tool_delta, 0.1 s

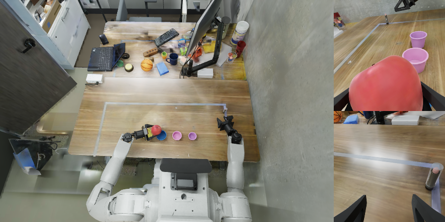R 400 1310 494, -29 39 88, 96 13 25, 54. L -104 1288 392, 93 22 30, 27 19 -95, 71. Camera 1414, -1 92 39, 100 1 0

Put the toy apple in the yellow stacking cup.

R503529513493498497501 L483494472499496491490
